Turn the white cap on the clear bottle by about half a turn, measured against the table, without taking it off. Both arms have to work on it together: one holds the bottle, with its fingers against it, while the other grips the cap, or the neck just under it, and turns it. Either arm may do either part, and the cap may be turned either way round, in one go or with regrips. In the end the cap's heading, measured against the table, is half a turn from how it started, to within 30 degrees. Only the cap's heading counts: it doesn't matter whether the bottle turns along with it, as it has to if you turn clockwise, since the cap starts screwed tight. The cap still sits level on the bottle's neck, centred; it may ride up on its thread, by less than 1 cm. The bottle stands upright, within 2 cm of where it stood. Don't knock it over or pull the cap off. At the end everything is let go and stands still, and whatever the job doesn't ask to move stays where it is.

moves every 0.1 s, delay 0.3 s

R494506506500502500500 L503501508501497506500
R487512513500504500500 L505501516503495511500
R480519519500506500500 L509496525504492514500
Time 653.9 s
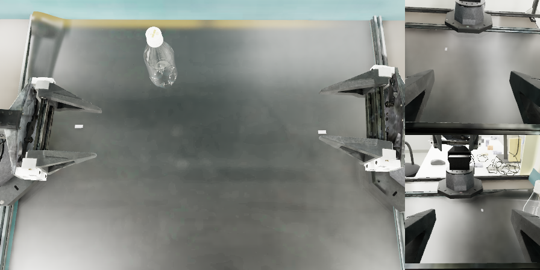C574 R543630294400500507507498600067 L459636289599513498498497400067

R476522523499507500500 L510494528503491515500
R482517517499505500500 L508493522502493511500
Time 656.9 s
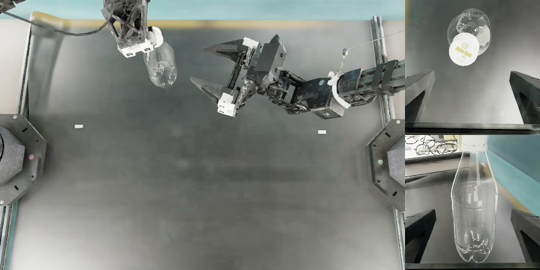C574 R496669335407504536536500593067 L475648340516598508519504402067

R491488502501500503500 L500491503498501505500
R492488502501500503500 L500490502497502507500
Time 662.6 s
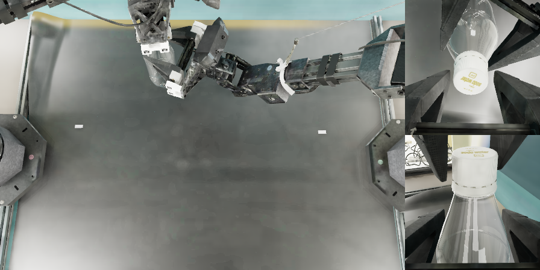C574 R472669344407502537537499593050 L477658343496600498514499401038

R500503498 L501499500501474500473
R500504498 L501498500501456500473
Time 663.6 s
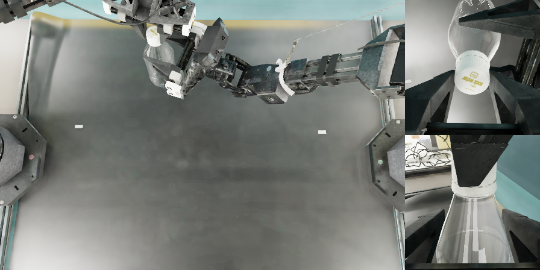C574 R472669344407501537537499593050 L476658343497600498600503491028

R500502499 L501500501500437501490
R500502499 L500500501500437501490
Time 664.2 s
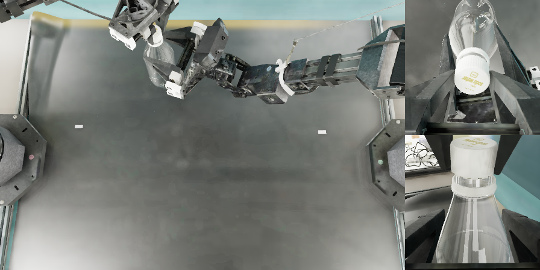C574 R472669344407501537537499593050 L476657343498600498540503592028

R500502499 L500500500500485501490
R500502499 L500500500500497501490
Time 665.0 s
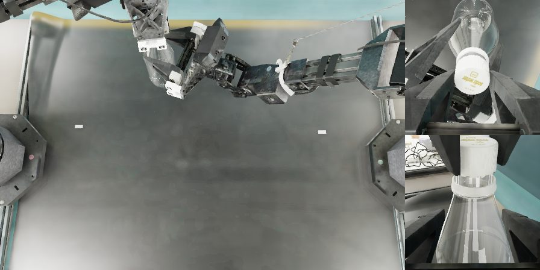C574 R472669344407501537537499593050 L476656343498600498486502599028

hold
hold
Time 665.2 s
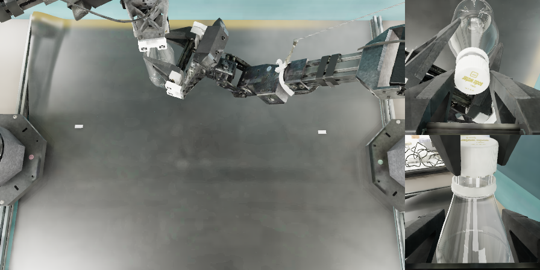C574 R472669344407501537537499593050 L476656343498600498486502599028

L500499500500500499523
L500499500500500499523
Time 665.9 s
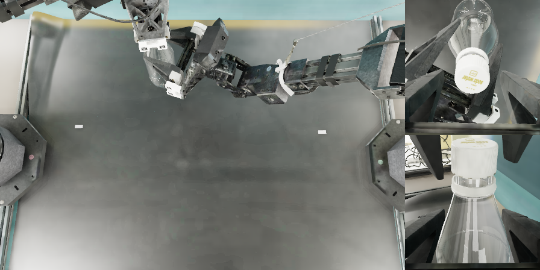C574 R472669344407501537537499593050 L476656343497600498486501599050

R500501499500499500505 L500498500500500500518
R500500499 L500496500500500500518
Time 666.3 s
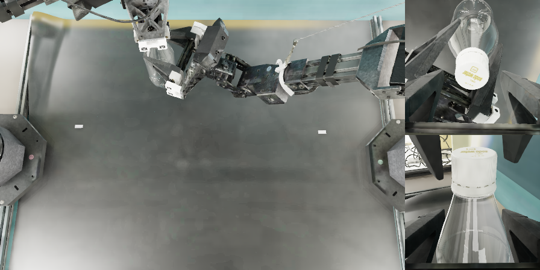C574 R472669344407501537537499593050 L476656343497600498486501599058

R501496501501500500513 L499482500
R502490505502501501505 L499480499
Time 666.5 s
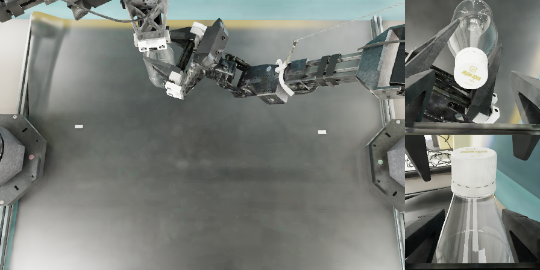C574 R471670344407502536536500593054 L476656343497600498486502599067

R511483504502501502500 L496480498
R521478500502501502500 L494479497
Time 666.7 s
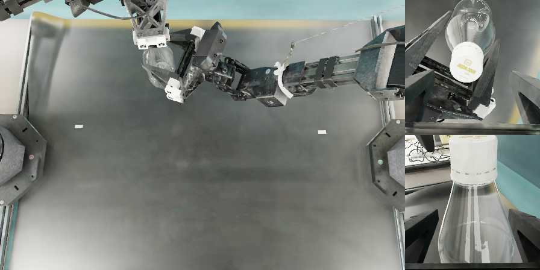C574 R471672342407504536536501593064 L476653343497600498486502599067

R526466498503501504500 L494480497
R525459498504501505500 L495481497
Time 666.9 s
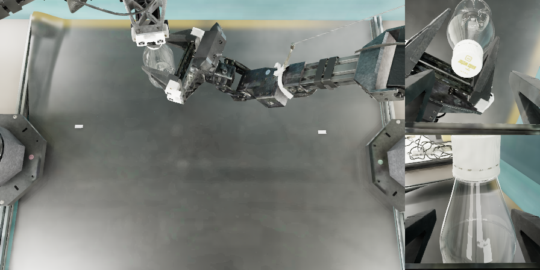C574 R472673342407506536536501593066 L476651342496600497486502599067

R521461499504501505500 L496484498
R518466500503501504500 L496487498
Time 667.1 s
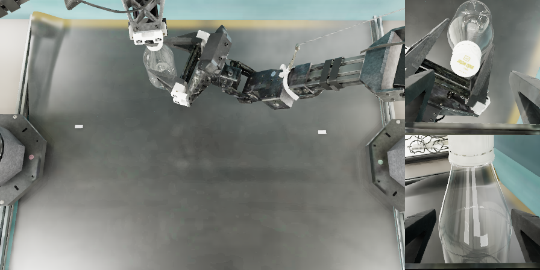C574 R476672340407507536536501593066 L475649342495600497486502599067

R515471501503501504500 L497488499
R512473502503501504500 L497488499
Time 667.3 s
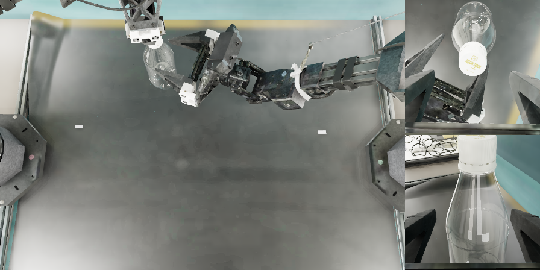C574 R480668339407506536536501593066 L474647341495600497486502599067

R510474502503501504500 L498489499
R508474503503501504500 L498488499
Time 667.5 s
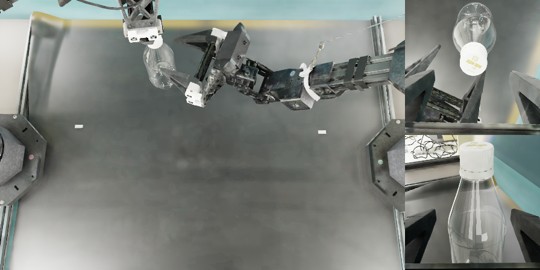C574 R483666338407506536536501593066 L473646341496600497486502599067

R508475503503501503500 L498489499
R508476504503501503500 L498489499
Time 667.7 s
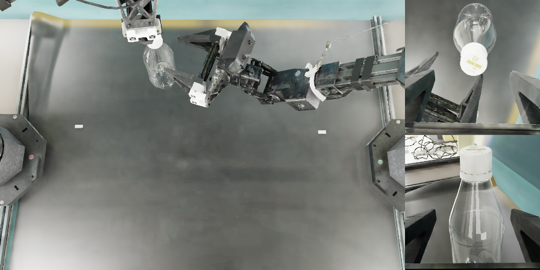C574 R484665338407506536536501593066 L473646341495600497486502599067

R508476503503501503500 L498489499
R507478504503501504500 L499490499
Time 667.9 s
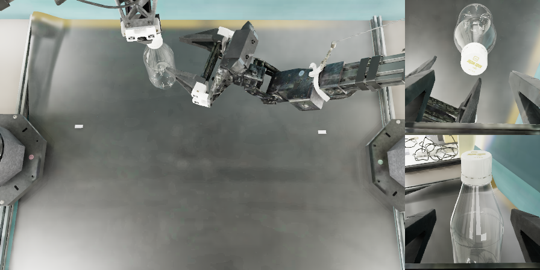C574 R485663337407506535536501593066 L473645341495600497486502599067

R504480505503501504500 L499491500
R503482505503501504500 L499492500
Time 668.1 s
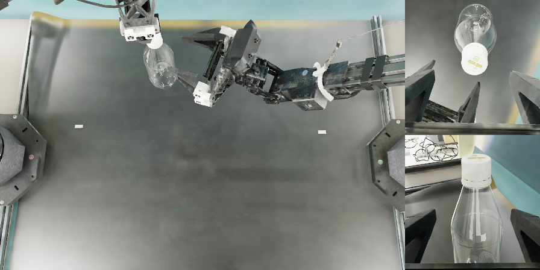C574 R486662337407506535536501593066 L473645341495600497486502599067

R502483505503501503500 L499492500
R503483505503501503500 L499492500
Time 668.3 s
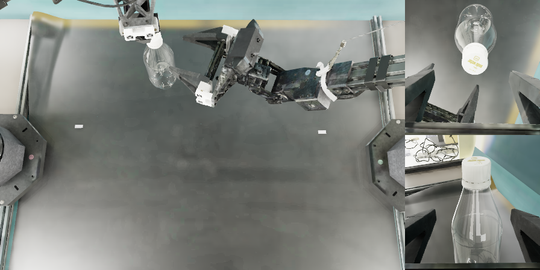C574 R486662337407506535536501593066 L473644341495600497486502599067

R502482505503501504500 L499493500
R502487505503501503500 L500494500
R502493505 L500497500
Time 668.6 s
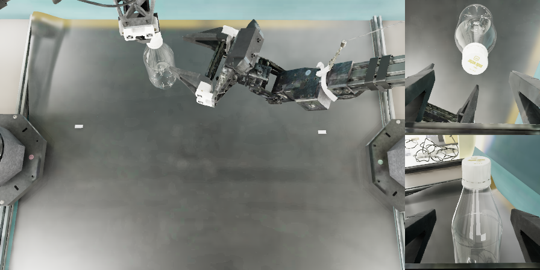C574 R486661337407505535536501593066 L472644341496600497486502599067

R501495504
R501498504
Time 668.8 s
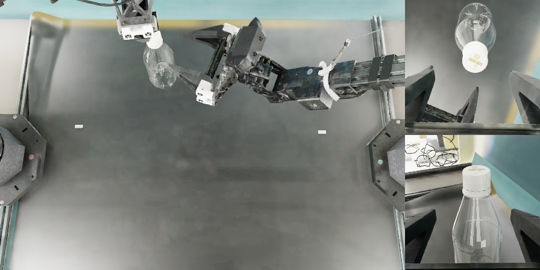C574 R486659336407503535535501593066 L472643341497600498486502599067

R501498502
R501499502
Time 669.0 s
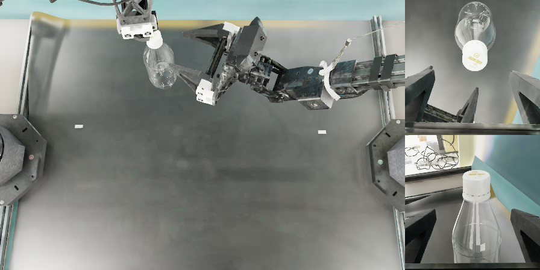C574 R487658337407502536536500593066 L472642341497600498486501599067

hold
hold
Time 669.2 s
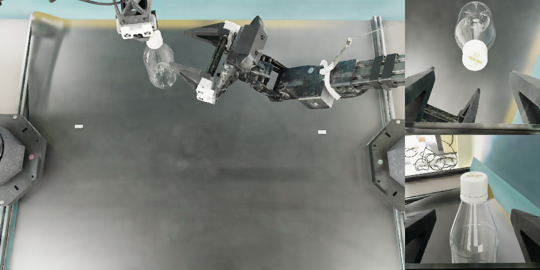C574 R487657337407502536536500593066 L472642341497600498486501599067

hold
hold
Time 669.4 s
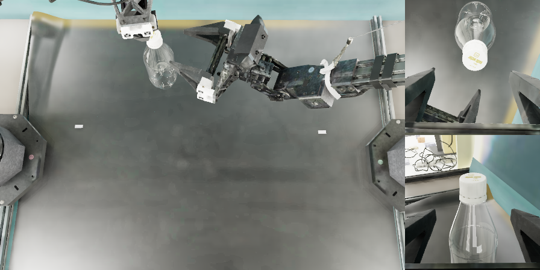C574 R487657337407501536536500593066 L472642341497600498486501599067

hold
hold
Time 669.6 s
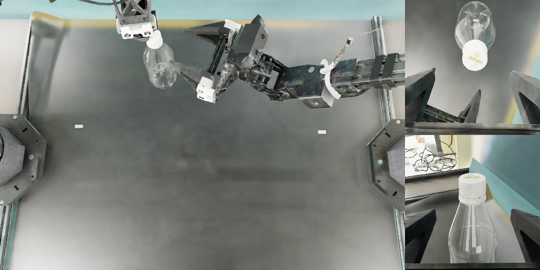C574 R487657338407501536536500593066 L472642341497600498486501599067

hold
hold
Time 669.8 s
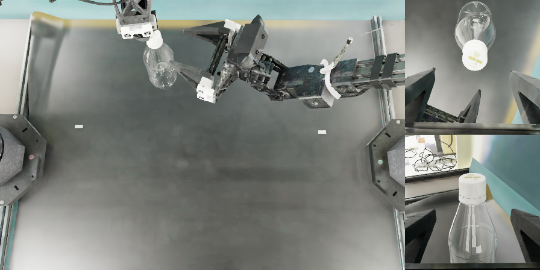C574 R487657337407501536536499593066 L472642341497600498486501599067

hold
hold
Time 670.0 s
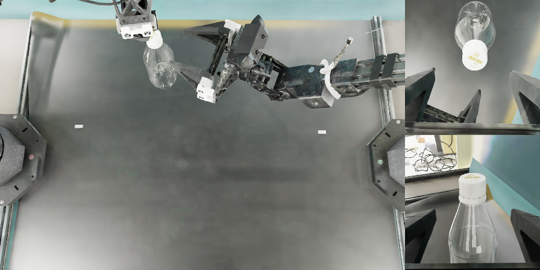C574 R487657337407501536536499593066 L472642341497600498486501599067

hold
hold
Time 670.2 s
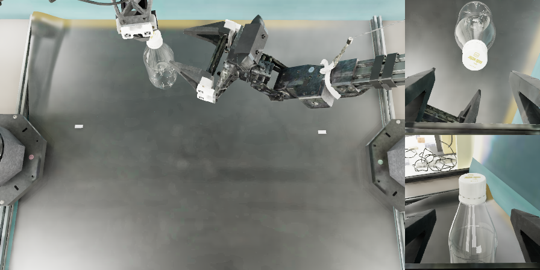C574 R487657337407501536536499593066 L472642341497600498486501599067

hold
hold
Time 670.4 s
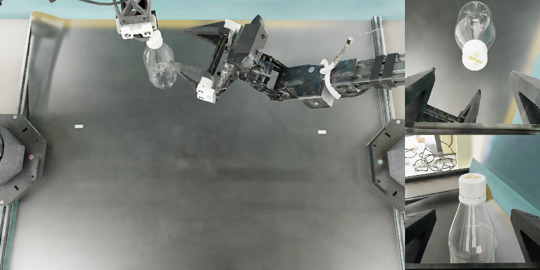C574 R487657337407501536536499593066 L472642341497600498486501599067

done
